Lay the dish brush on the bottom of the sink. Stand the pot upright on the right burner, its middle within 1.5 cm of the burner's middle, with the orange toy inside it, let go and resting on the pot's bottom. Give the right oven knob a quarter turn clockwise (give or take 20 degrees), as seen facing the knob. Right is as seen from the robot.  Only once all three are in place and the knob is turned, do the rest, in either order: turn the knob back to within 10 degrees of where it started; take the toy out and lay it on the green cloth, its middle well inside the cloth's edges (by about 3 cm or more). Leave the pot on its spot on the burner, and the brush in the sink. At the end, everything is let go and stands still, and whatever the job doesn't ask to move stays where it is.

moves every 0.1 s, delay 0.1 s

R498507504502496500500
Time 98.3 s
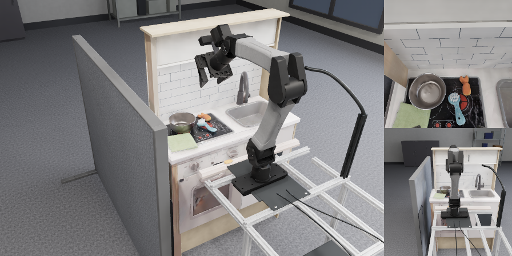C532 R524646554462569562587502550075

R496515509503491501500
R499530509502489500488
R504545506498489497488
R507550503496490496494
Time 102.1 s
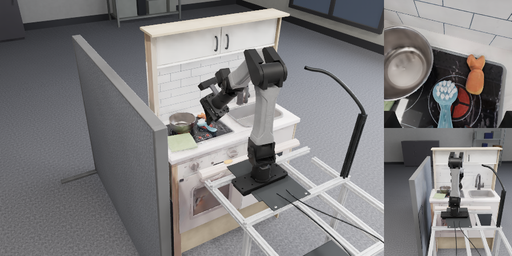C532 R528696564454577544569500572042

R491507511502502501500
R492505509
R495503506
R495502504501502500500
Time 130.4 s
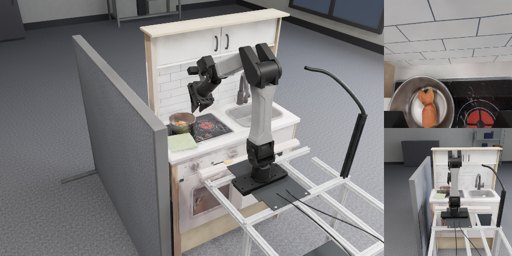C532 R512684567459577549586514550035

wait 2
R496505508502501500500
R493510515504501501500
R490519519504501501500
R490527519
R492532515
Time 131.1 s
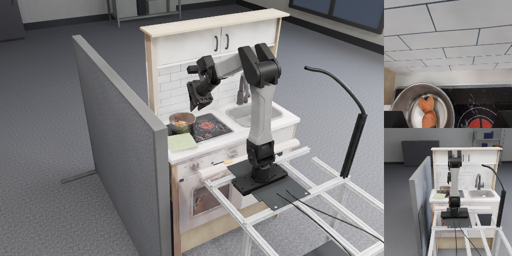C532 R510684570457574552585514550035

R494530511
R494525510
R494522509
R495521508499501498500
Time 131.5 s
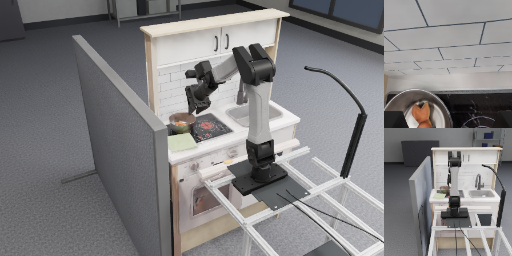C532 R508690573457574552585515550035

R497519506499501497500
R498518503498501497500
R498517502498500497500
R497518501497500497500
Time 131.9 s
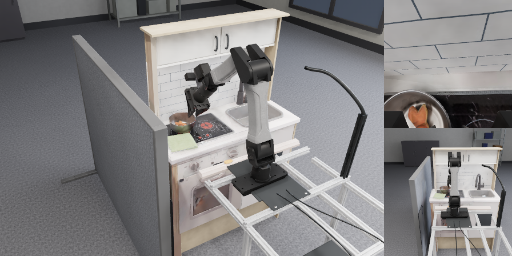C532 R508693573458575551586515550035

R497518500497499497500
R498516501497500497500
R497512502
R497511502
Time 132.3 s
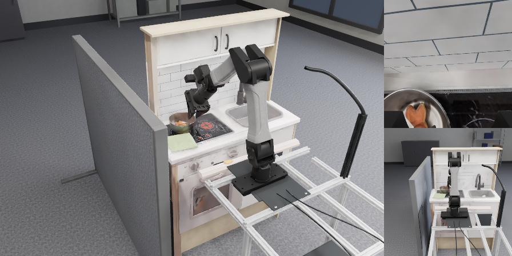C532 R508695573458576550586515549035

R497511502
R497511502
R497508502
R497501503
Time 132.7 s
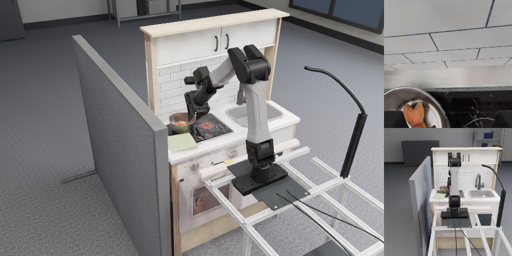C532 R508698572459578548586515549035

R497496503
R499497503
hold
R502501499
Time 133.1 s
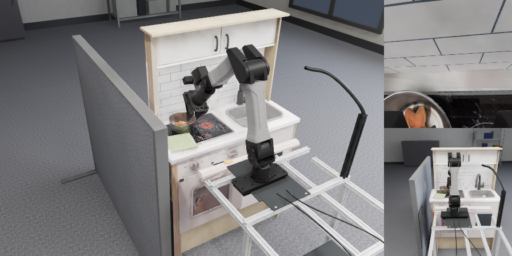C532 R507697573459577549586514550035

R502501499
R501501499
R501501498
R501501498
R501501498
R501501498
R501501498
R501501498
R501502497499499500466
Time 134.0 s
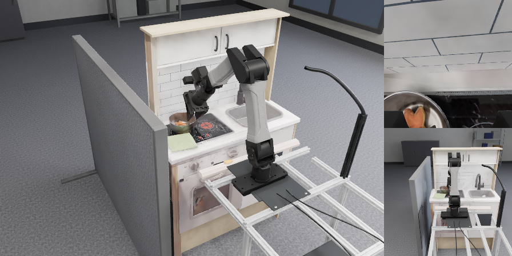C532 R507697574459577549586514549035

R501502496499499500466
R503495494499498500479
R504489491
R505481492
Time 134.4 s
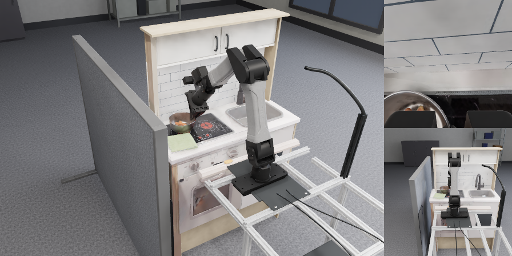C532 R507697573459577549586514549005

R507473493500500500500
R505474496
R502475502504500502496
R499478505505500503496
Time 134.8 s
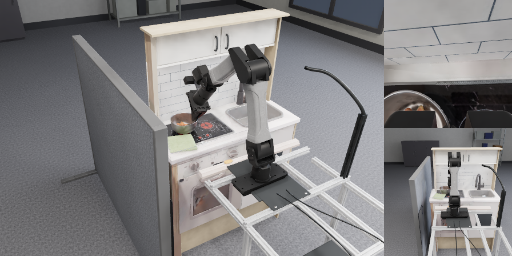C532 R509696570461580545586514549005

R498481506505500503496
R498481506505500503496
R498481506505499503496
R498483506504499503496
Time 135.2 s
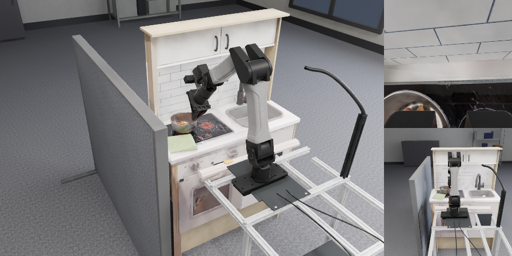C532 R509694570461580546586514549005

R498487505503499502496
R498494504
R499498502
hold
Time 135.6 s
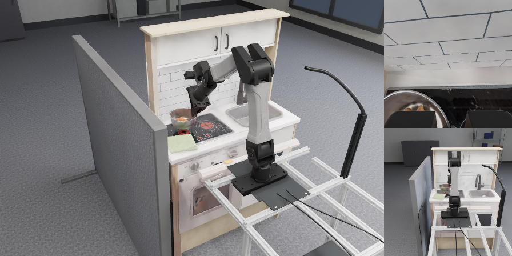C532 R509691571459577549586514549005

hold
hold
R508500503501498501496
R516499505501496501496
R530501506501496501496
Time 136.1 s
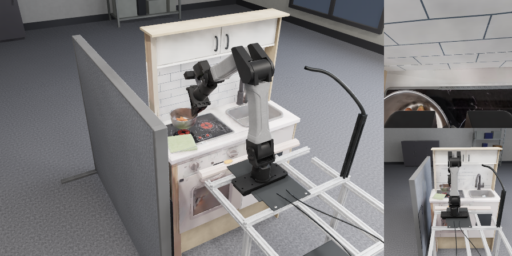C532 R509690572459577548585514550005

R539503505500497501496
R537507500499497500496
R537512497497497500496
R534515495496496500496
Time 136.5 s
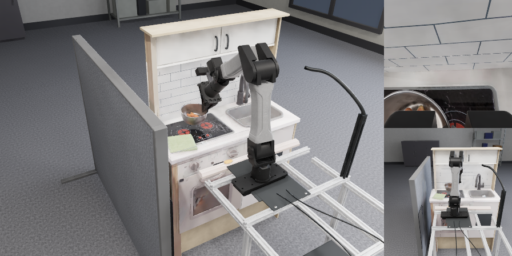C532 R521688577459575551586513550005

R532515494496496500496
R526515497498497500496
R518516498499498501496
R511516499
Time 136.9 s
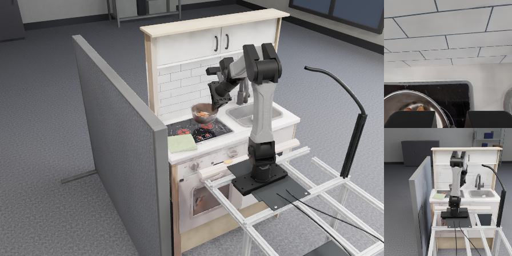C532 R532689580459575551585513550005

R505518500499499501496
R501520501499500501496
R499523501498501501496
R499524500497501501496
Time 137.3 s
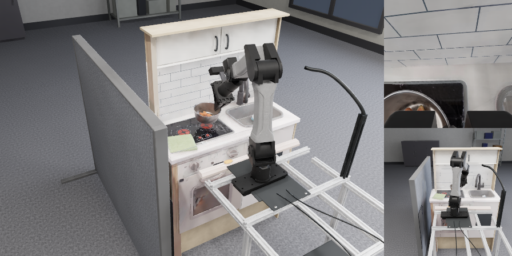C532 R534689581458574553585512551005

R499528496495501500496
R499529493494501499496
R499529492494500499496
R500527493494500499496
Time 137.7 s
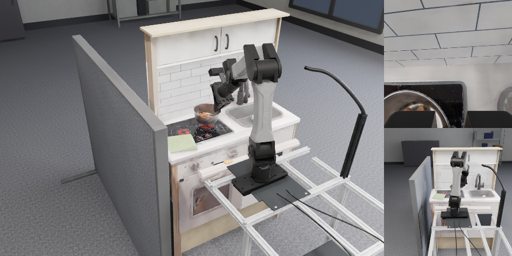C532 R534691582458574552585512551005

R501525493495501499496
R500523494495501499496
R500522494496501500496
R501522494496501500496
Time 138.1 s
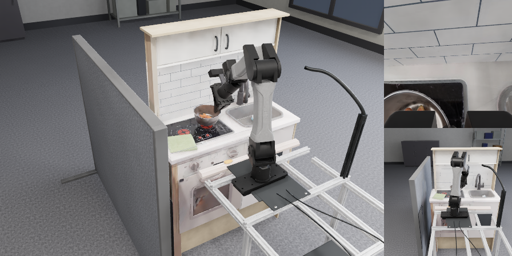C532 R534692581458575551585513551005

R501522494496501499496
R500520493496501499496
R500513495497501500496
R500505499
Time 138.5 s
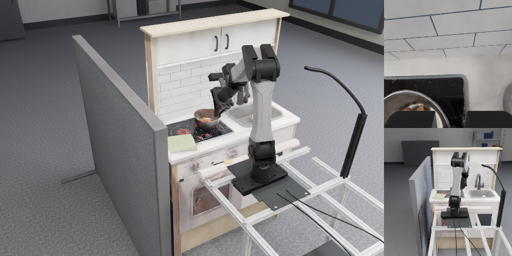C532 R534697580459577549585514550005

hold
hold
hold
hold
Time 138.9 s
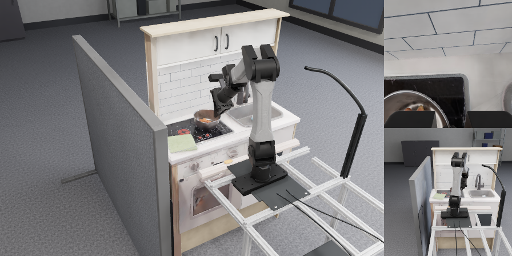C532 R534697580459577549586514549005

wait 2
R500501498499499500528
R499501496498498500528
R503492490498498500525
R506483485497498500505
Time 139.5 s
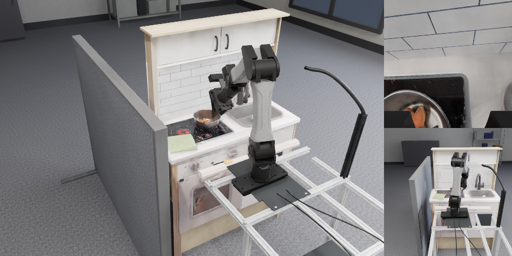C532 R534697580459577549586514549030

R513470475498497500500
R517456467500497500500
R522454461503497500505
R524462458505497499505
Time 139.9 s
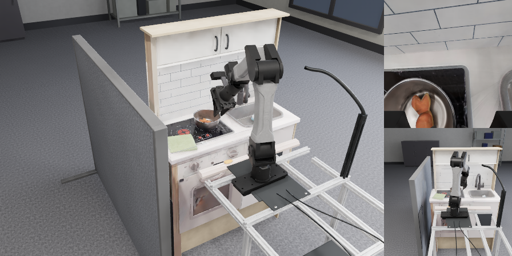C532 R537691575459577549586514549033

R521478459503497498500
R521491456503497497510
R522496456506498496510
R522497458508499496507
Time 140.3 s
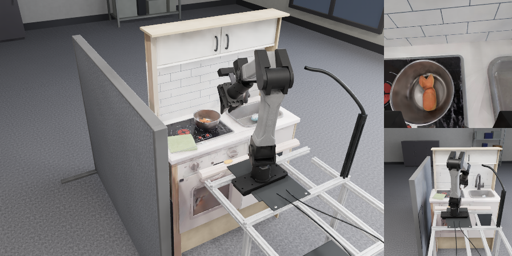C532 R543684563460575554586510550038

R521496462513499495516
R520498467517499494516
R519500472517500493511
R516508479518500494506
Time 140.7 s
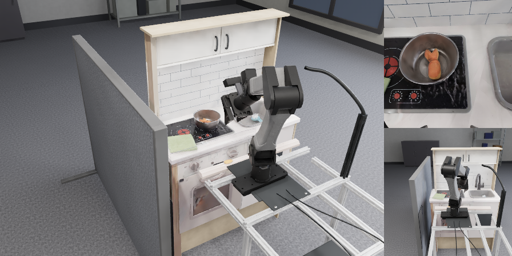C532 R549686548462571560586504551056

R513514487519501494506
R509524495515501496506
R505529503511501498500
R502519512509500499500
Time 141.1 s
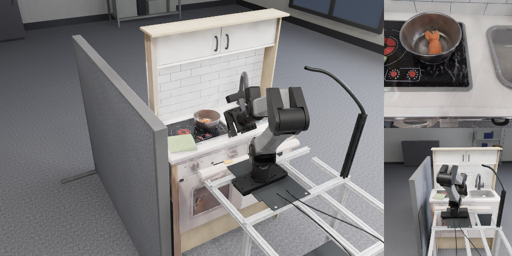C532 R552696539465565567587496550058

R500517520512500499500
R499518525514500500500
R499508525514501500500
R499505524514500500500
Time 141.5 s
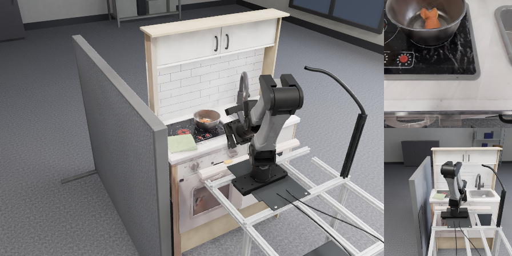C532 R552710539465567566587496549058

R498499527516500500500
R497504523513500500500
R498505514508500500500
R498497514508499500500
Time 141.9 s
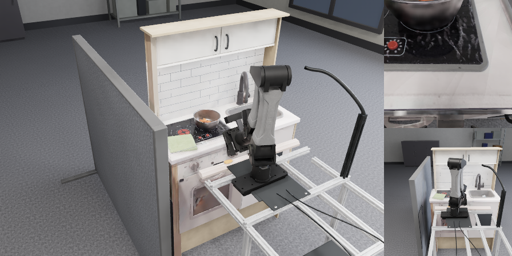C532 R552717540466566567587495549058

R498494514507499500500
R498497508505499500500
R499501503502499499500
R499503501501499499500
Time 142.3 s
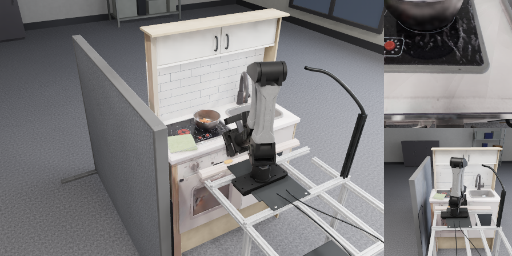C532 R552718541466564569587494549058

R499503501500499499500
R499504501500499499500
R499502501
R499500503
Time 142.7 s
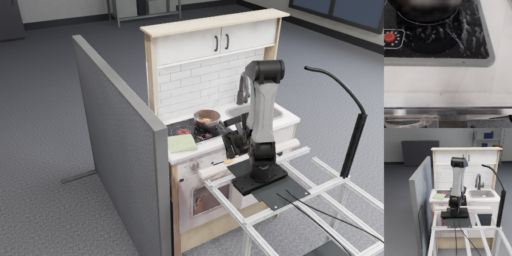C532 R551721540465566567587495550058

R500497504
R500496505
R500497505
R500497504
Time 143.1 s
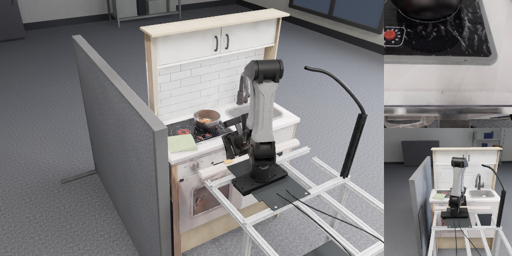C532 R551721540465566567587495550058

R500497504
R500498503
R500498503
R500498503
R500498503
R500498503
R500498503
R500498503
R500498503
R500499502
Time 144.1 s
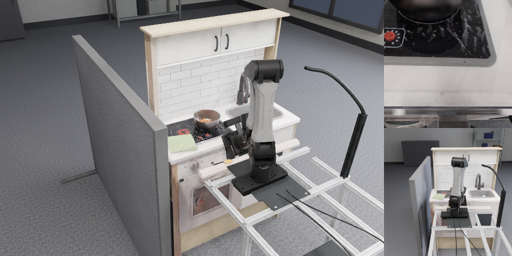C532 R551721540465565568586494550058

hold
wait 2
R500500501500499501500
R500499502500498501500
R498500500499498502470
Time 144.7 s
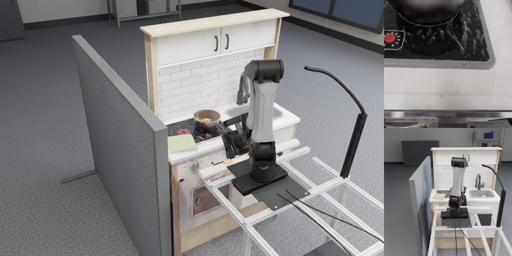C532 R551720541465565568586493550058

R495501497498498504470
R495502494494498512478
R494502493491498520491
R493501492488497525491
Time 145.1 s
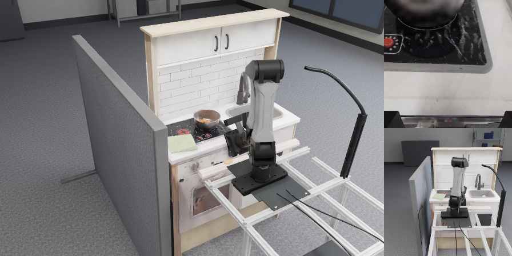C532 R551720542463563568586497551038

R492501491486497527491
R491500491485497527490
R491499491485498528490
R491499491485498528490
